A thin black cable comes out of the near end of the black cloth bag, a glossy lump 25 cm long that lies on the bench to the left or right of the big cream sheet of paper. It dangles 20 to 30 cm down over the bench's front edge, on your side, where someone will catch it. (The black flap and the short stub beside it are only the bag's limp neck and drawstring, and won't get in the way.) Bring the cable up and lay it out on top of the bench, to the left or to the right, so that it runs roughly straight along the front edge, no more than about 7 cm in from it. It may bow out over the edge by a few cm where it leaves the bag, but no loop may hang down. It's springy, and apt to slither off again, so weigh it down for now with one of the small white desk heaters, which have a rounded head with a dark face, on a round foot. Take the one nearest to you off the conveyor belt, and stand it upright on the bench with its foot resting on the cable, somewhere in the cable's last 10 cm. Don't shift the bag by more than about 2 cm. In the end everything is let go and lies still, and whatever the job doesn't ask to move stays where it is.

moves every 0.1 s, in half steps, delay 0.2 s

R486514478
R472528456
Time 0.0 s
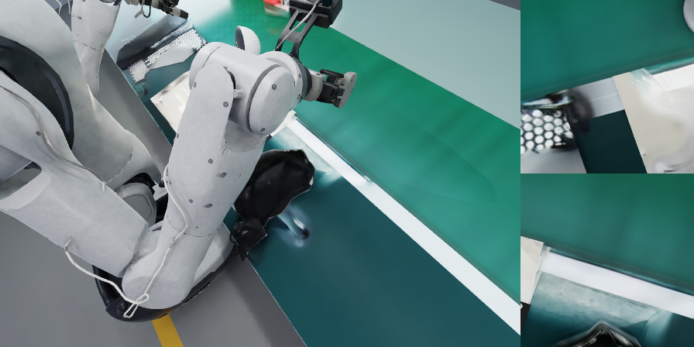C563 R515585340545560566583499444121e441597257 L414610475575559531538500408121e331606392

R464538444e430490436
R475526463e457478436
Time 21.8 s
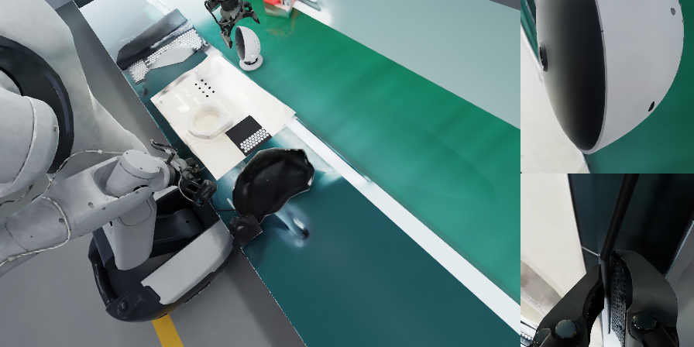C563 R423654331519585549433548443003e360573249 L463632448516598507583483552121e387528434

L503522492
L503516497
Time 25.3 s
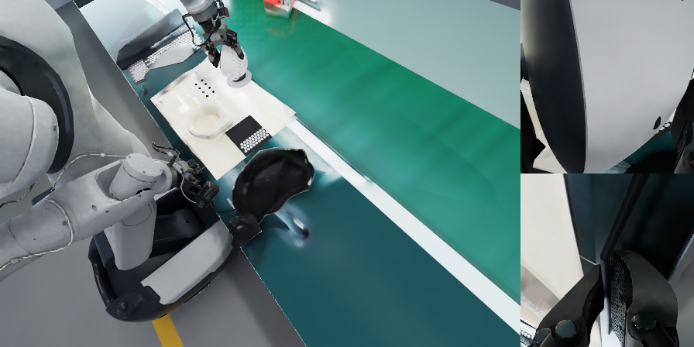C563 R424656330519585550434549443003e360573248 L451628414517599496598483488075e379522439

L476492455501538499490
L473494457501536499490
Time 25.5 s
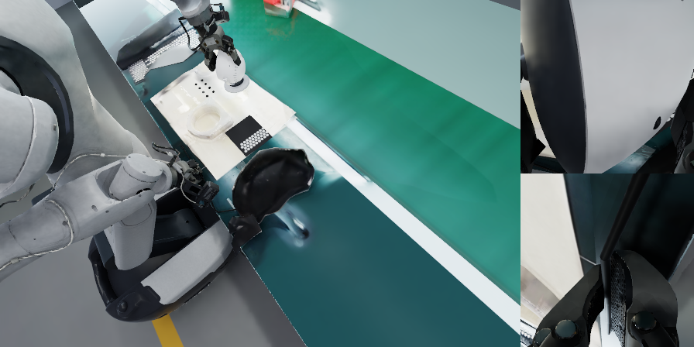C563 R424656330519585550434549443003e360573248 L449628408516598494595483474075e380519438

L469496458501536499490
L467496460501536499490e502470487
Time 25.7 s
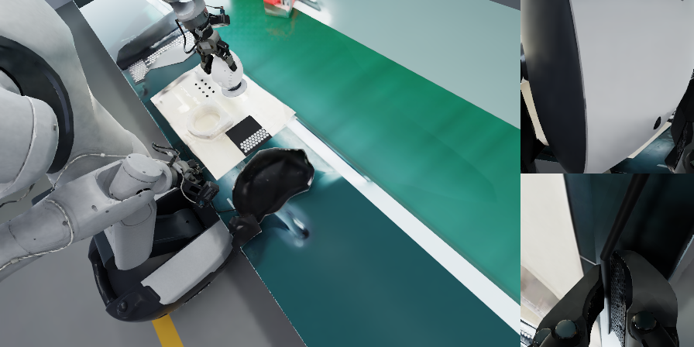C563 R424656330519585550434549443003e360573248 L446628403515599492591483462075e380517437

L466496461500536500490e504468483
L464496465503538500490
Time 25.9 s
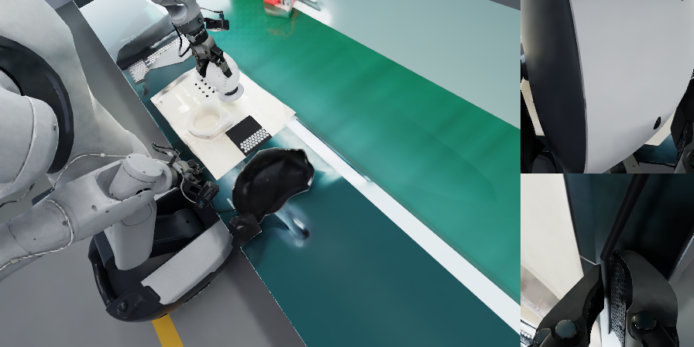C563 R424656330519585550434549443003e360573248 L442628399514598489585482451075e380515437

L465498464501538499490
L466498461500538500490
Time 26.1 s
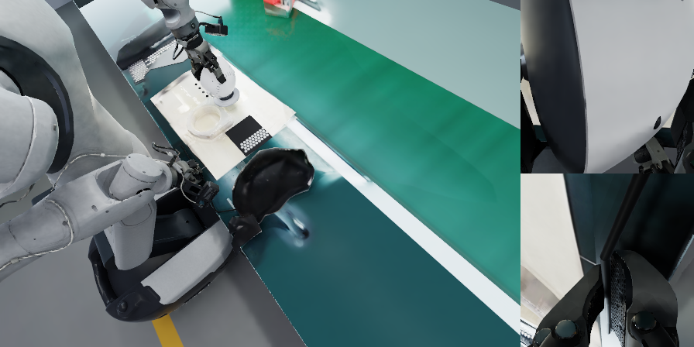C563 R424656330519585550434549443003e360573248 L438628395512599488578483439075e380513435

L464498462501536499490
L465498464501536499490
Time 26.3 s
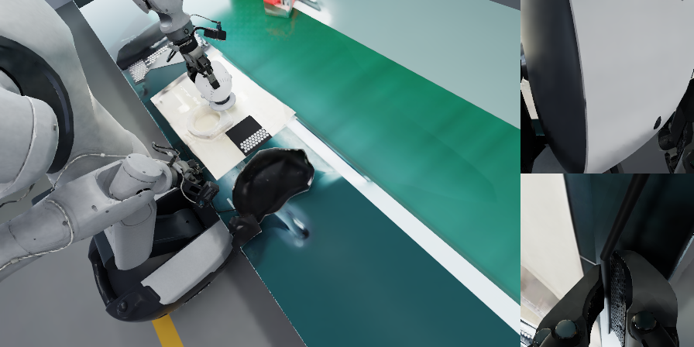C563 R424656330519585550434549443003e360573248 L435628391510598486569483429075e381512434

L463500461500538500490
L466500461501538499490
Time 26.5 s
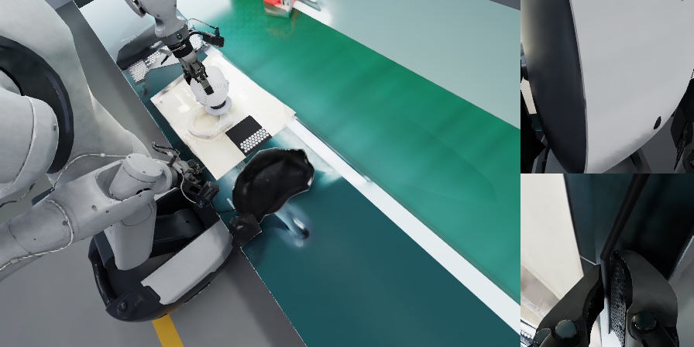C563 R424656330519585550434549443003e360573248 L431628387509598485559483421075e381510433

L464500460501538499490
L464498457500538500490
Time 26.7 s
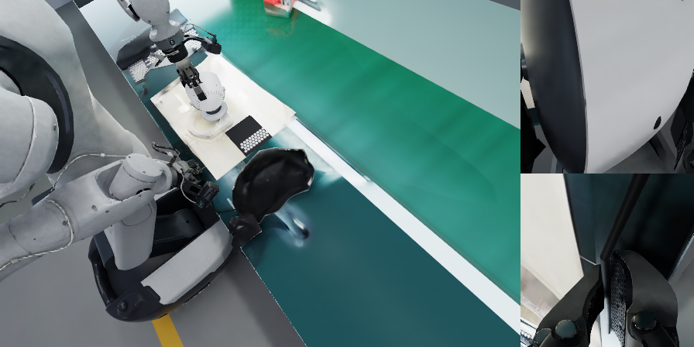C563 R424656330519585550434549443003e360573248 L427628383507598484547483414075e382509432

L463500450500536500490
L464502444501534499490e518506484
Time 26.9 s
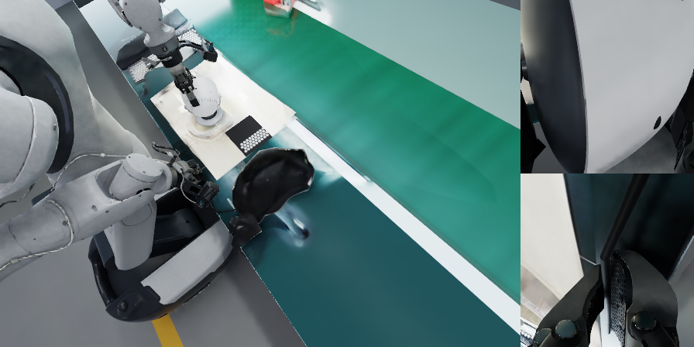C563 R424656330519585550434549443003e360573248 L423628378504598483535483408075e384508430

L474500456501522499490e513508491
L476500452499520499490
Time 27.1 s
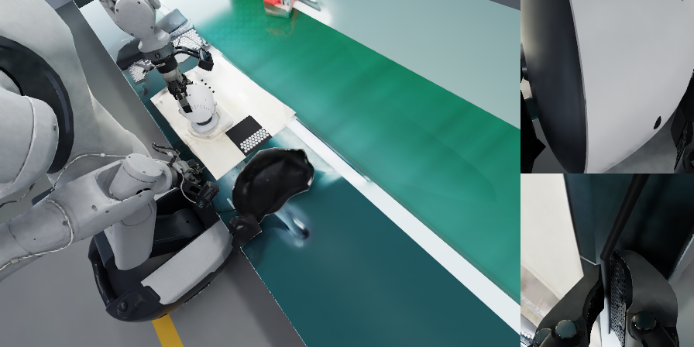C563 R424656330519585550434549443003e360573248 L420629373503599483524483404075e386508428

L475502447499522499490
L471502443500524500490
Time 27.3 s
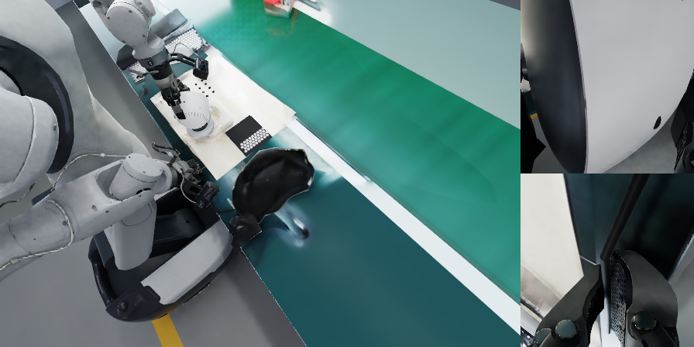C563 R424656330519585550434549443003e360573248 L417629369502599483518483403075e387509426

L486500467500514500490
L490500471499512499490e512510492
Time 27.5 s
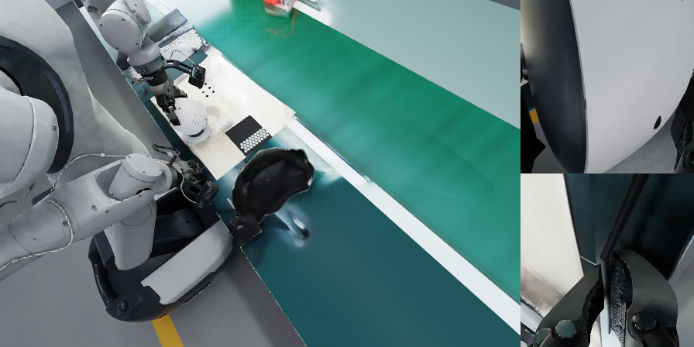C563 R424656330519585550434549443003e360573248 L414629363499599483510483402075e390509424

L490502471500512497490
L486502467499512499490
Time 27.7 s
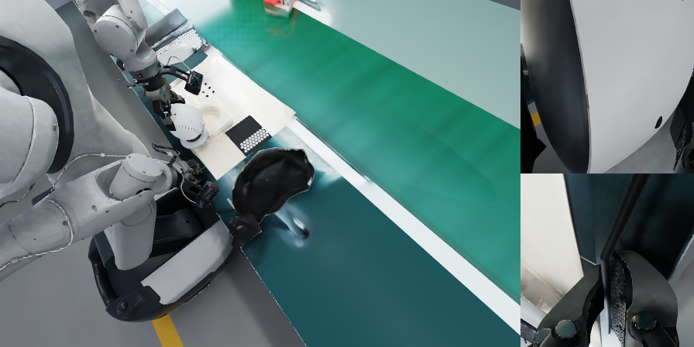C563 R424656330519585550434549443003e360573248 L413630361499599483506483402074e391510422

L489500470497510500460
L492500473497508500460
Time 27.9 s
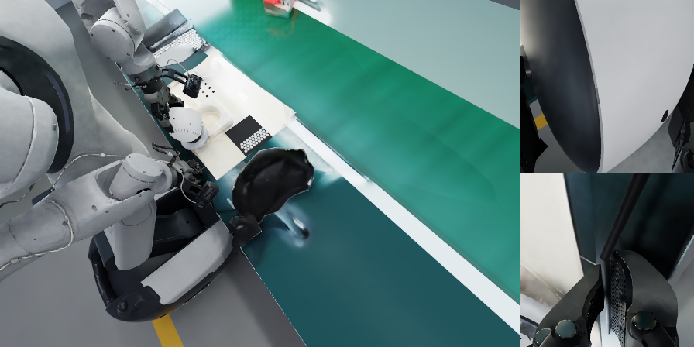C563 R424656330519585550434549443003e360573248 L412630359499599484502484401072e392511421

L493500477497508500460
L495500486
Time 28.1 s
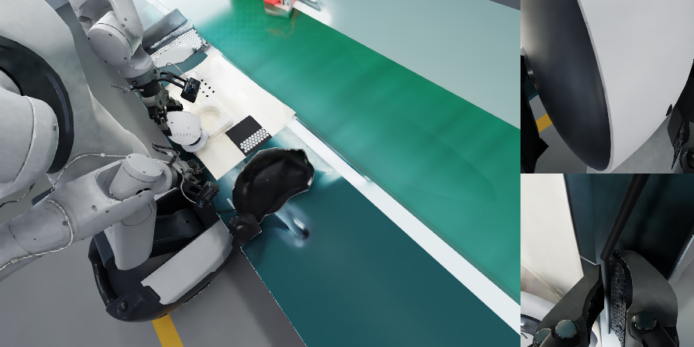C563 R424656330519585550434549443003e360573248 L411630356498599483500483401072e393511420

Re494498508 L495500486499504499490
Re494498508 L494500484499506499490
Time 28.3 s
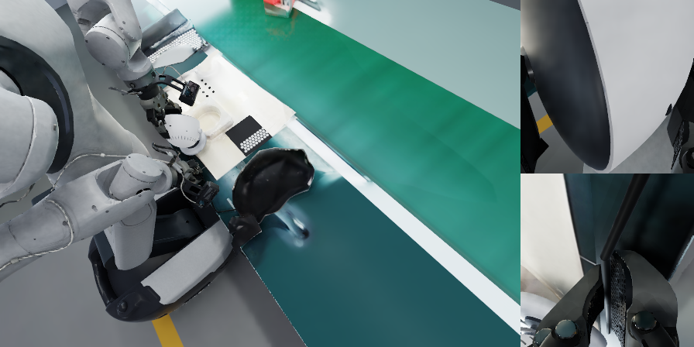C563 R424656330519585550434549443003e360573248 L410630355498599484498484401071e394511419

L494500484
L498498489
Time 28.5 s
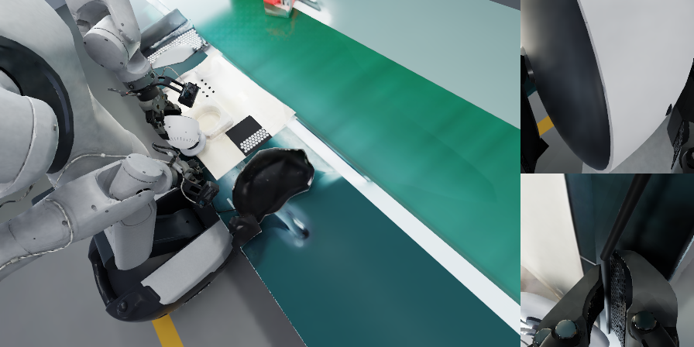C563 R424656330519585550434549442003e360573249 L410630354498599483496483401071e394512418

L502498496500502500460
L503498497500502500460
